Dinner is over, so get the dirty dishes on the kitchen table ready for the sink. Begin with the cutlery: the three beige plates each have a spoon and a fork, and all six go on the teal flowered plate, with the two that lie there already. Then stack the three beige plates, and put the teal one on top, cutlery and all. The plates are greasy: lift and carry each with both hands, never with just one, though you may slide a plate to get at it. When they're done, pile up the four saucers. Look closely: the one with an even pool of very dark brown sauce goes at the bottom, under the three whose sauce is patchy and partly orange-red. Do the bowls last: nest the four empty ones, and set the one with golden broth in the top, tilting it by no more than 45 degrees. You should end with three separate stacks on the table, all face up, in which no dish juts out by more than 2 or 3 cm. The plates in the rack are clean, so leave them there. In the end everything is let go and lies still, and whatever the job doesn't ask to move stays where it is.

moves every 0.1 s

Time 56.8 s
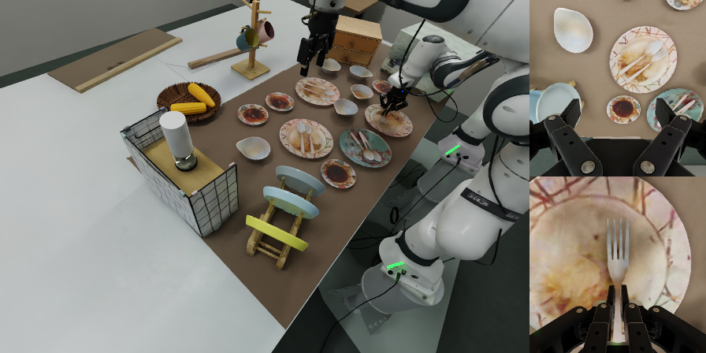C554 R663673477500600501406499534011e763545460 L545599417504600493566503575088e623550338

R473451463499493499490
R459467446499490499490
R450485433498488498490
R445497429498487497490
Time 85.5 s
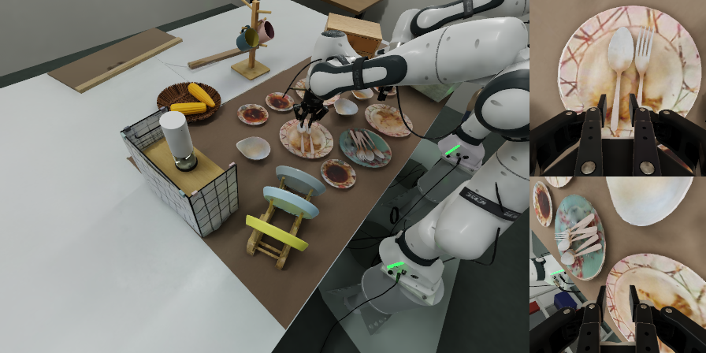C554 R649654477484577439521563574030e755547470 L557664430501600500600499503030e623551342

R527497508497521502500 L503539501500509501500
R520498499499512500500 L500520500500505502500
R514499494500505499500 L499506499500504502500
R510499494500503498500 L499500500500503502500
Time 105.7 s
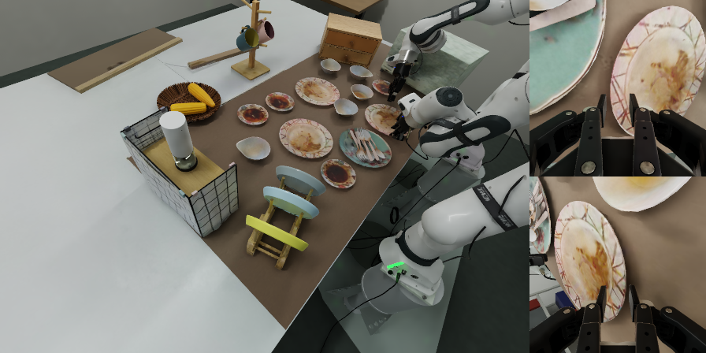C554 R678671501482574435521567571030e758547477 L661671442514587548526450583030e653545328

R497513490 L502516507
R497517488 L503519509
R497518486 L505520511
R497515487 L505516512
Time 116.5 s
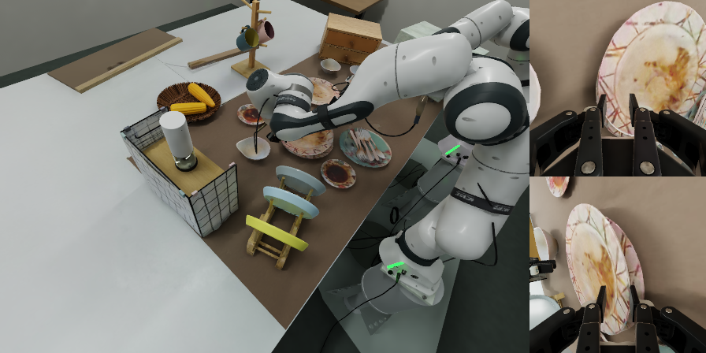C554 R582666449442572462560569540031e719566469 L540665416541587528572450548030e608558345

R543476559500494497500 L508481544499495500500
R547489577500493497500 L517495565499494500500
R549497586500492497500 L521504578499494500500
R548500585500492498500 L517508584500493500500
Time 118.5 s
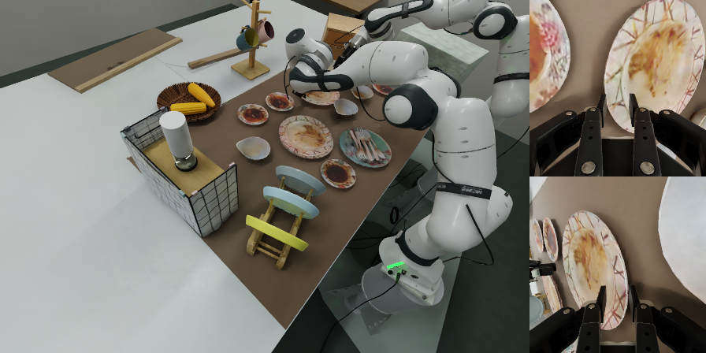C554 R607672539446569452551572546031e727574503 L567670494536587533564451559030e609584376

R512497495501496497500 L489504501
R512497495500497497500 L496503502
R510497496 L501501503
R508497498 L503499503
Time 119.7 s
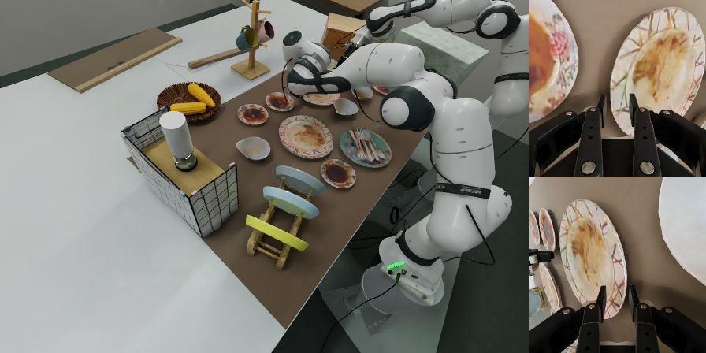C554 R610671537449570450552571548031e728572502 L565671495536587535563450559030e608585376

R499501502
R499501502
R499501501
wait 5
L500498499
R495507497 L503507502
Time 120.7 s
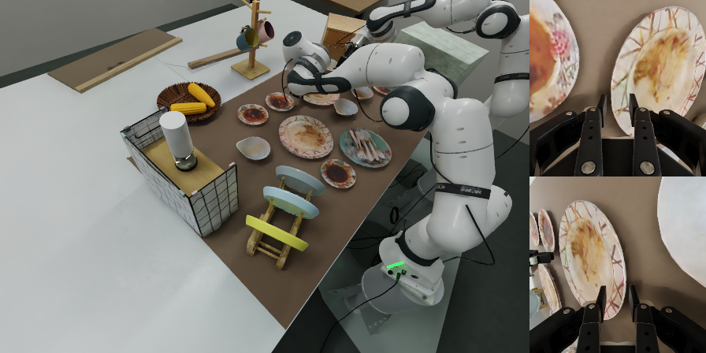C554 R610671537449571451552571548031e728573502 L565671495536587535563450560030e608585376

R491513494 L505516506
R489516492 L506519507
R487517492 L505519508
R488515494 L503517508
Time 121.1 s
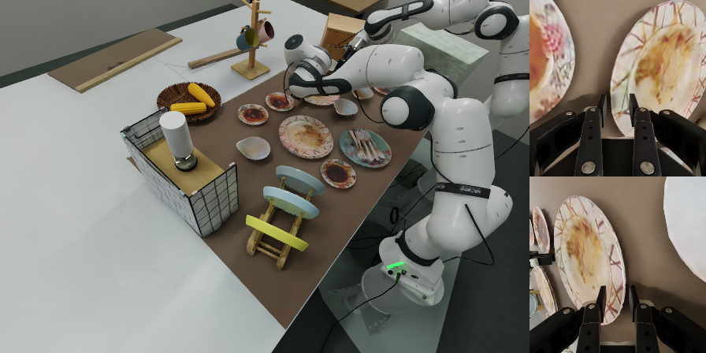C554 R608675535450572451552570549031e727573502 L568675495536587534563451560030e608586377

R489512496 L502514508
R488509497 L502512509
R487507497 L503511510
R488505498 L502509509
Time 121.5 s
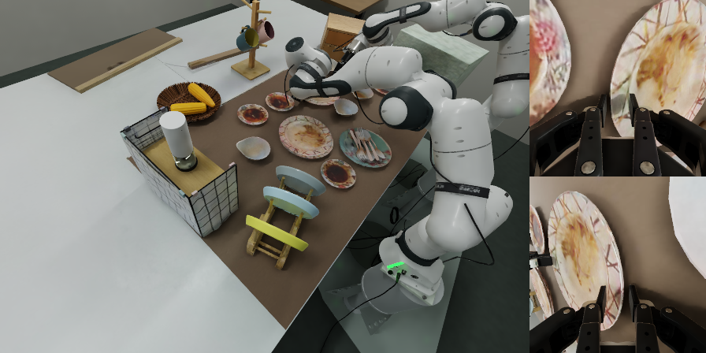C554 R608677534451572451553569549031e725574501 L569677496536587534563451560030e609586378

R489503499 L501507508
R490502501499500503500 L499506507
R490501502499500503500 L498505507
R490501502498500503500 L498504506
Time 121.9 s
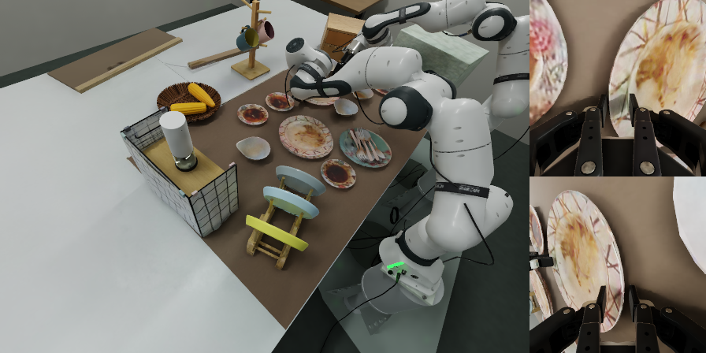C554 R607678533451572452553569549031e725575501 L569678496536587534563451560030e609587378

R491501501498500503500 L498504506
R491501502498500503500 L498504506
R493501502 L498503506
R496501503 L499501505
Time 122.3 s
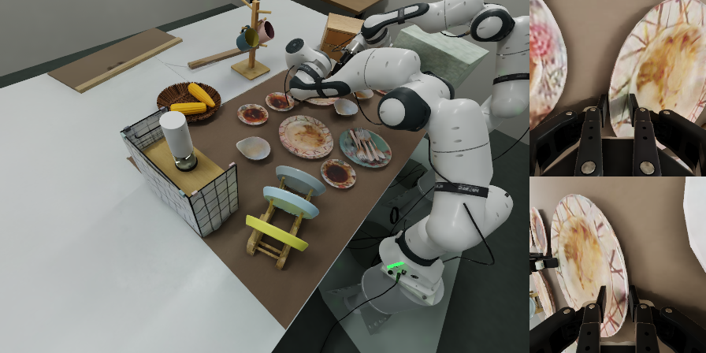C554 R605678533449571451552571548030e724576502 L569678497535587534563451560030e609588379

R498501502 L499501503
hold
R502501500
R502501499 L500501498
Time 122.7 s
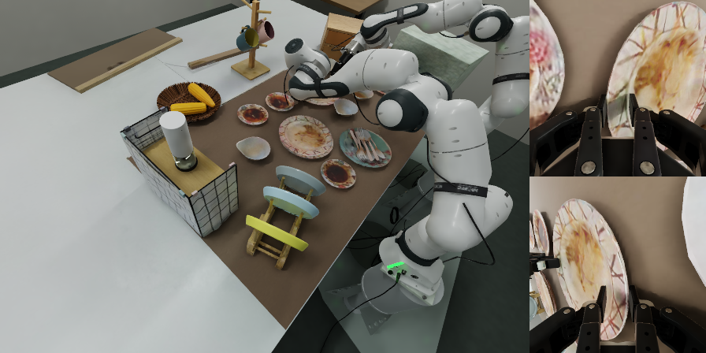C554 R604678534448570451551572548030e724577503 L568678499536586535563450559030e608589379

R502501499 L500501497
R502501499 L501501497
R502501499 L501501497
R502501499 L501501497
R502501499 L501501497
R502501499 L501501497
R502501499500499499490 L501501497498501500490
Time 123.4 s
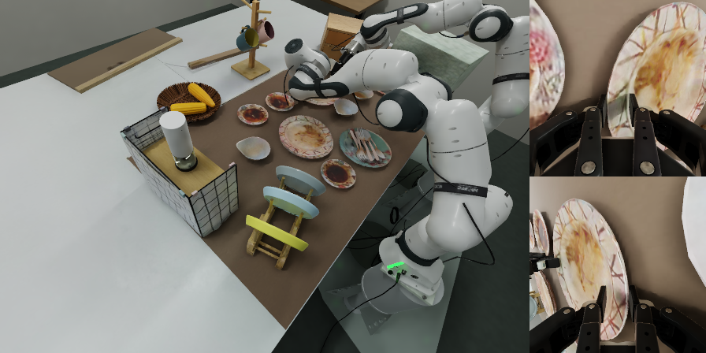C554 R604678534448570451551572548030e724577503 L568678499536586535563450559030e608589379

R502500499500499499490 L501500497499501500490
R502500499500500499487 L501500498499501500487
R501497500 L499498499499500501495
R501497500 L499498499499500501495
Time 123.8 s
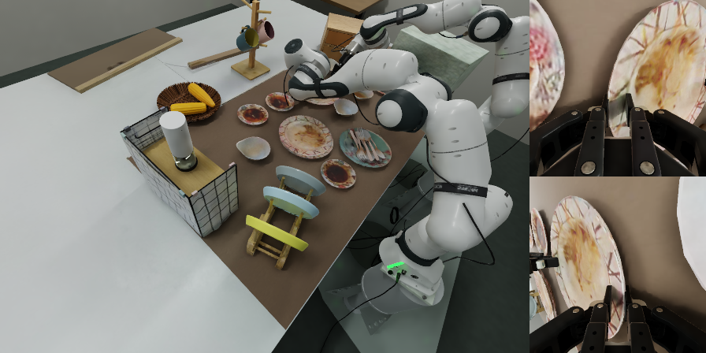C554 R605679534449570450551572548017e724577503 L569679498537586535563450559021e608589379

R500496500 L499499499499500501495
R500496500
R500496500
R500496500
R500496500
R500496499
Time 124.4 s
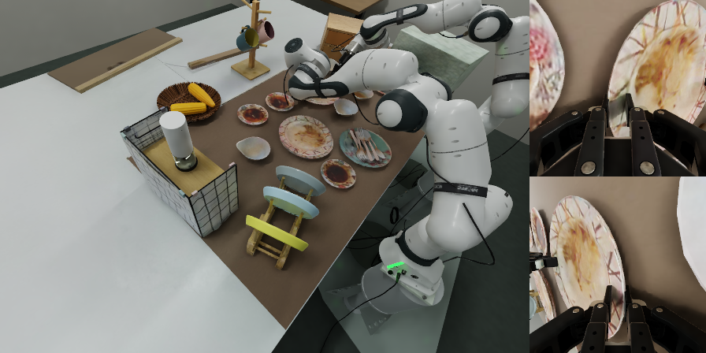C554 R605679534449570450551571548017e724577503 L569678498536587534563450559021e608589379

R500496499
R500497499 L500500499500500500490
R500497499 L500501500
R500497499 L500501500
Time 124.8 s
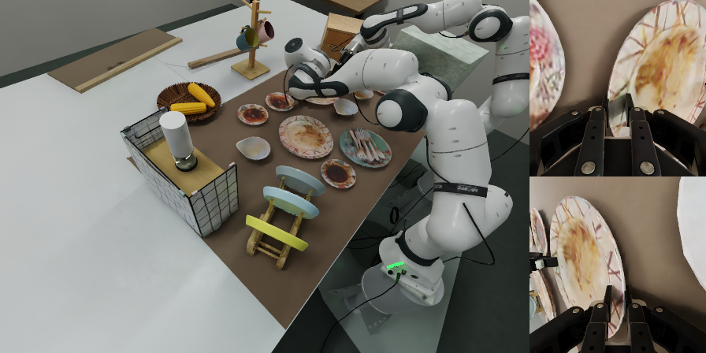C554 R605678534449570450551571548017e724577503 L569678498536587534563450560021e608589379

R500497499 L500500500
R500498499
R500498499
R500498499
R500498499
R500498499
R500484498500500500491 L500486500
R499469498500500500491 L501471500
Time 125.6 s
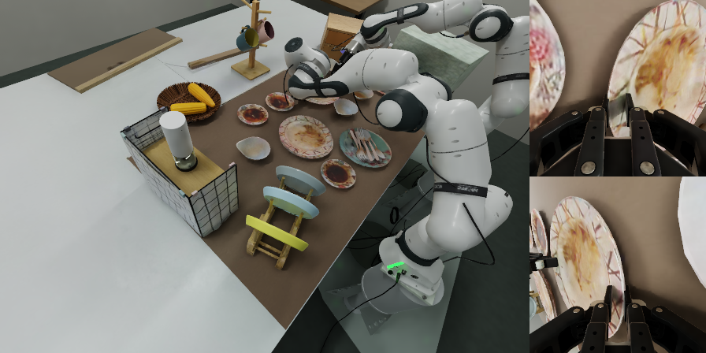C554 R605677534449570451552571548015e725576502 L568677498536587534563450560021e608588379

R497447489500500500492 L499449493
R496431480500500500494 L498432486500501500490
R492442454500502500495 L492440463499504500490
R489459432500503500495 L486455444499506500490
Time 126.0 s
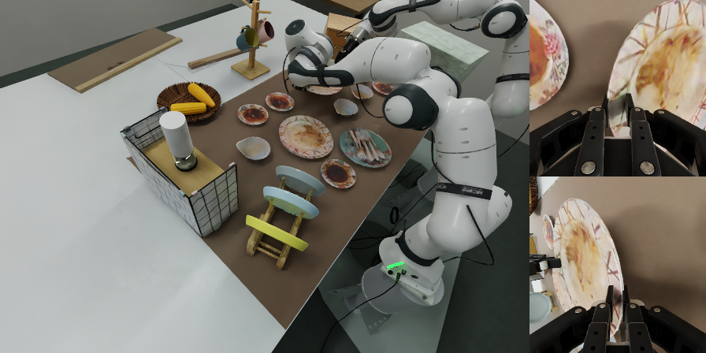C554 R602659529447570452553571547013e728569497 L565661494536587534564450559022e608582374

R487482414500505500490 L482478427499507500490
R485498405500505500490 L480493419500508500490
R486505402500506500490 L482499417501508500490
R487506404500506500490 L483500418502507500490
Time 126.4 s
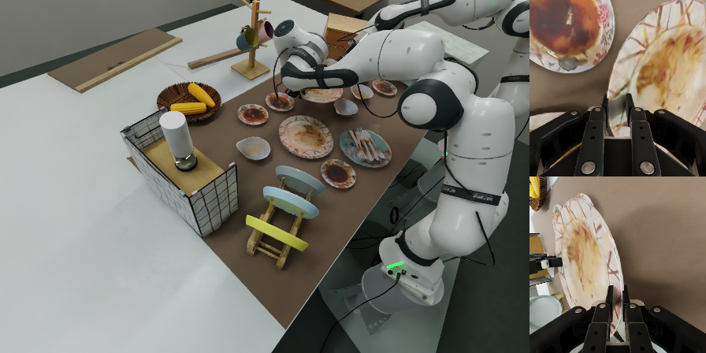C554 R596655503444571456556571543013e730562485 L556658471539587529568451555022e607572364

R488505406500506500490 L485497420502507500490
R488503408500505500490 L485495422502507500490
R487503409500505501490 L484494423502507501490
R486503410500505501490 L483494424502507501490
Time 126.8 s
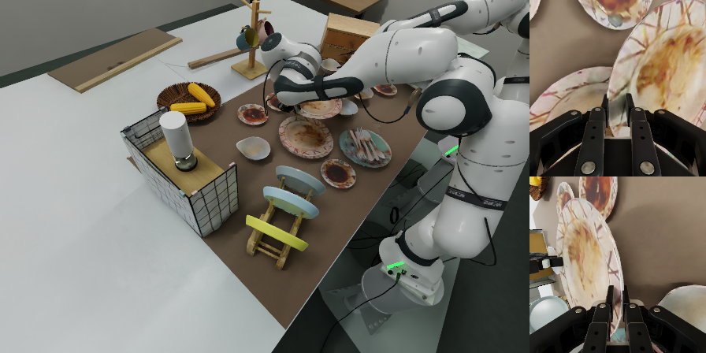C554 R590655476441571460559571538012e730559475 L549658446543587526571450550022e607564354

R485503411500506501490 L482494425503507502490
R484504412501506500490 L481494426503507502490
R485509424501505500490 L483499437503506502490
R485516435501504500490 L484504447503505502490
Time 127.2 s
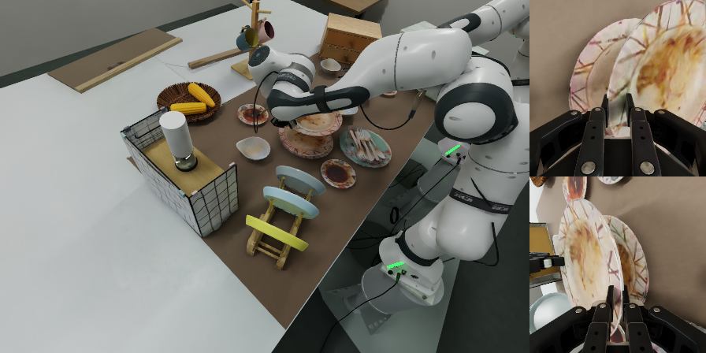C554 R587654449438570465562571534012e727559467 L543658423545586523574449544022e607560346

R488528460 L489516468503503503490
R489538478 L492525485502502503490
R490544493 L493529498502501504490
R490547500 L493532505502500504490
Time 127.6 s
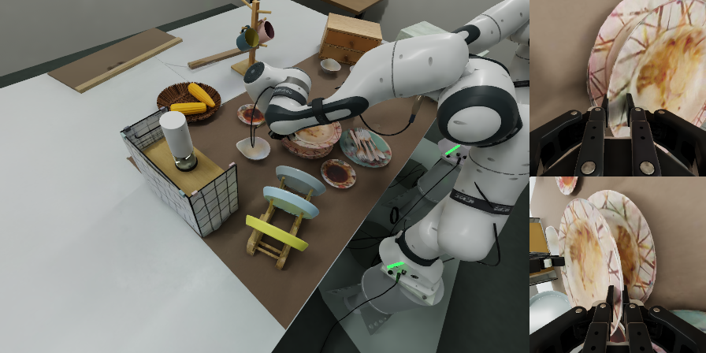C554 R586661440438571466563570533012e724562464 L543665415547586522574449543022e606560345

R489542503 L493527507503500504490
R489536505 L493521509503500504490
R489525506 L493511510504500504490
R490518506 L493503511504500504490
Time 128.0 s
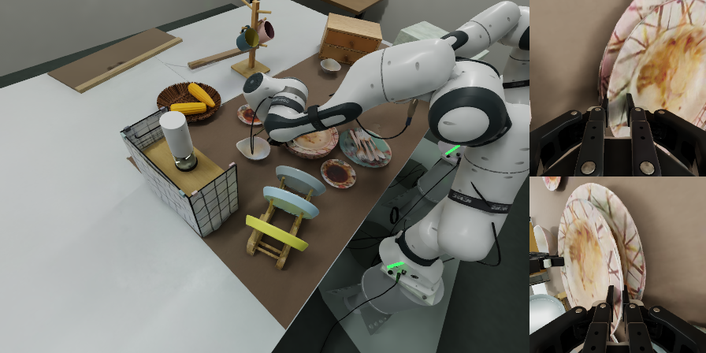C554 R586668440439572466564570532012e720565465 L542672414547586521575449543022e604562346

R491513506 L494498511504500504490
R491511505 L495496510504500504490
R492511505 L495496510504500504490
R492511505 L495496510504500504490
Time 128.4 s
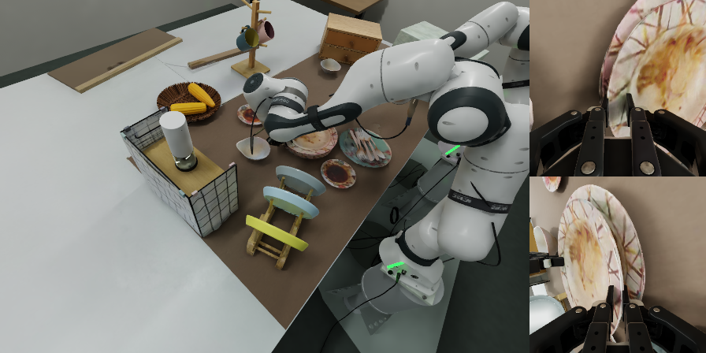C554 R586669440439571466563570533012e720565466 L542673415546586521575450543022e604562346

R493511504 L496496509504500503490
R495509502 L498496507503500502490
R497507499 L501496504
R500504497 L503496503
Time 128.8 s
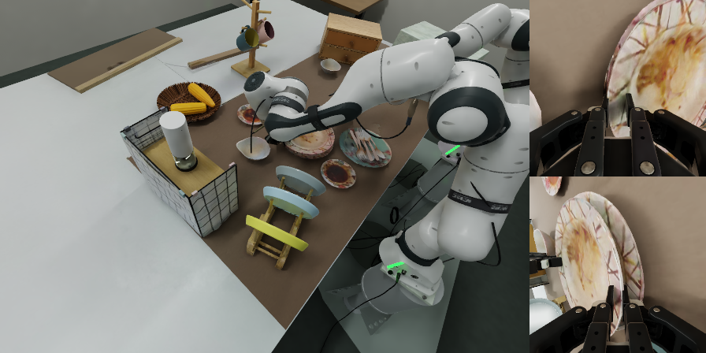C554 R583671442438571466562571534012e717568468 L539673416542588522577452542022e604562347

R501503496 L505495502
R502501496 L506495502
R502501496 L506495502
R502501496 L506496502
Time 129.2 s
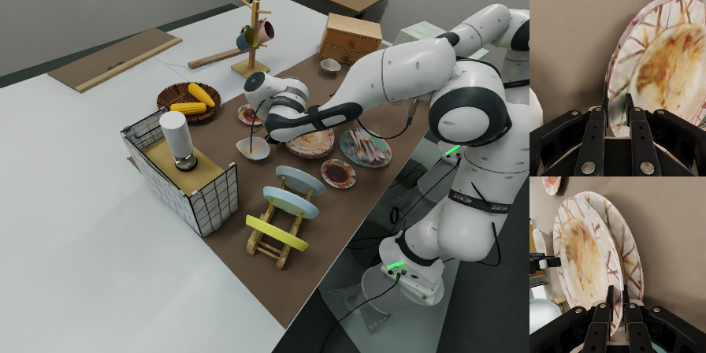C554 R583671442438571466562571534012e717568468 L539673416542588523577452541021e604562346

R502501497 L506497502
R502501497 L506498503
R501501497 L506499503
R501500497 L505499503
R501500497 L505499503
R501500497 L505499503
R501500497 L505499503
R501500497 L505499503
R500500497 L505499503
R500499497 L505499503
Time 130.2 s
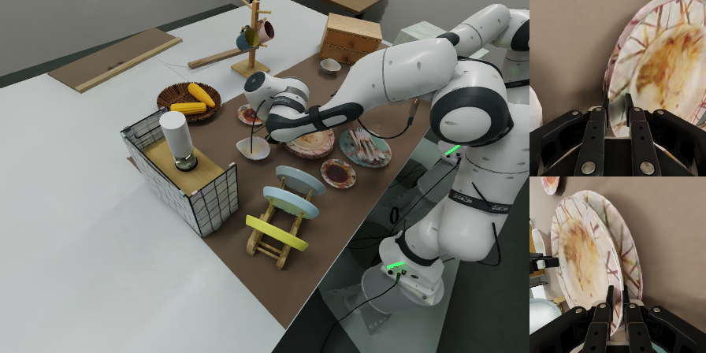C554 R584671442438571466562571534012e717568468 L539672416542588524577452541021e604561346

R500499497499500500518 L505499503500500498514
R500499497499500500518 L505499503500500498510
R502499498499500500518 L503499502500500498510
R503498502499500500508 L498501496
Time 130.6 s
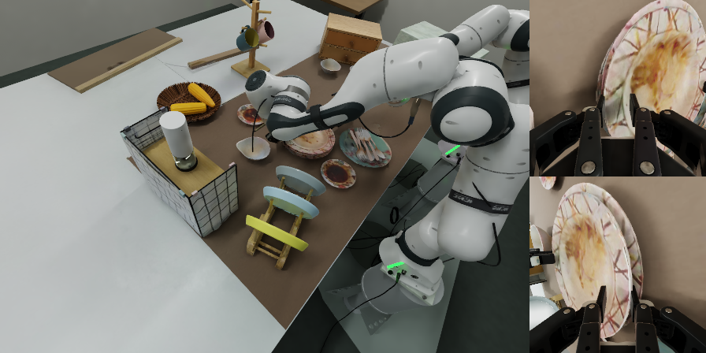C554 R584672440439571465562571534030e717568468 L540671418543587525577450540031e605561346

R506496508 L493503491
R510496511 L490504489
R515484514 L486494488
R519474517 L482483487
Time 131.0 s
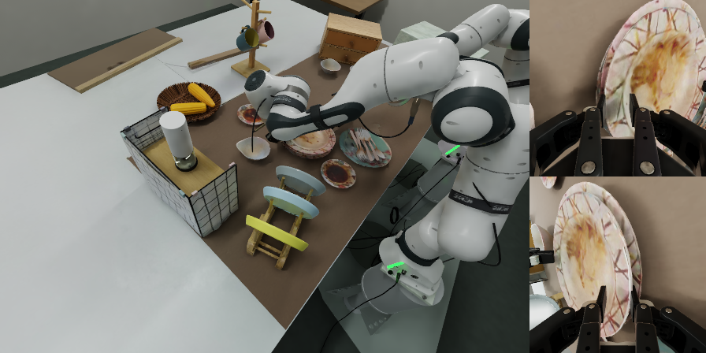C554 R585672441438570465561571534030e718567468 L540670417544586525576450540030e605561345

R523457517 L482471486
R525444515 L483463486
R551451510 L510475484497500500500
R576463507 L535490481496500501500
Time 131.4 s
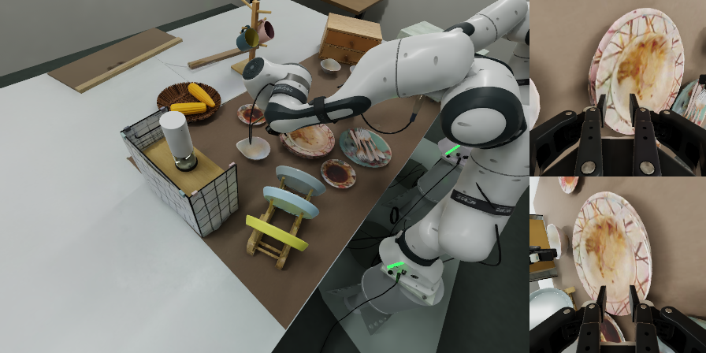C554 R589660442437569464560573534030e726561467 L541659417545585527576448539030e608558342

R599480504500502497500 L559505479495500501500
R611489503501501497500 L574513478495500501500
R615492504 L580515478496499503500
R615492505 L581514477497498504500
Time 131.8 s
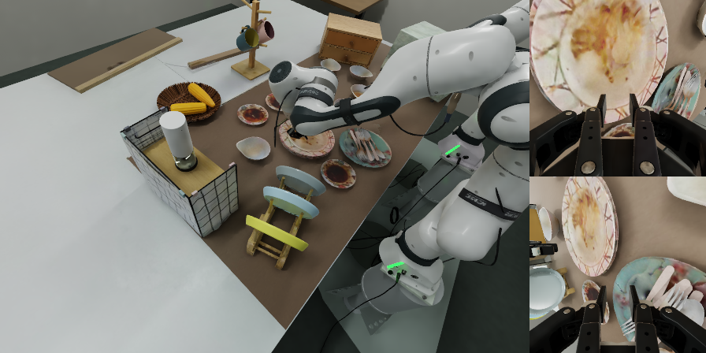C554 R615659438439570464562571533030e745550461 L563660415547585524576447539030e619551336

R614491506 L580512477498498504500
R612491506 L579510477499497504500
R597504506 L576512479499497504500
R583518505 L573513481499497504500
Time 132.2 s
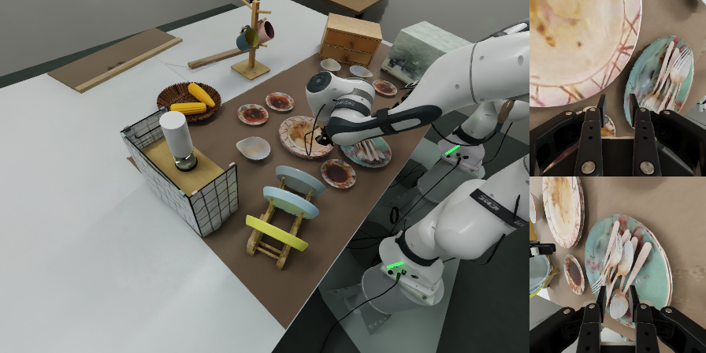C554 R644661437440572465563570534030e767545452 L589663411547585523575448540030e633545327

R555529504 L553521486499498504500
R530536504 L533528491500498504500
R511525505 L511523495500498503500
R500513507 L498516498500498503500
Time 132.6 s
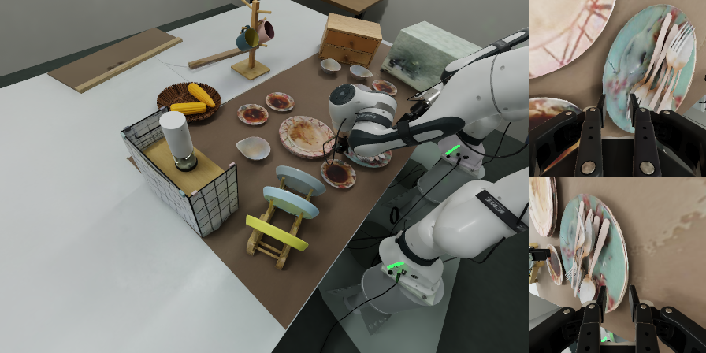C554 R656671436440572466562570536030e771545449 L603669408546586523575449541030e641544322

R495504508 L491508500
R493497508498502502500 L489504503
R492494506498502502500 L489502503
R493493506498502502500 L490502503
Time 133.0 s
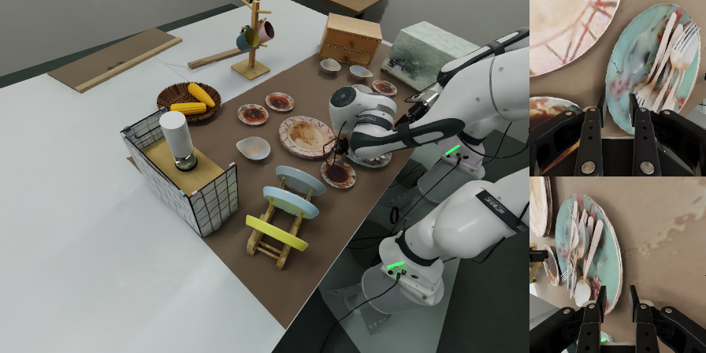C554 R655672437440572465562570535030e769545450 L603670407545586524575449542030e641544322

R494494506499502502500 L491502502
R497496504 L493502502
R499497502 L495502501
L496502501
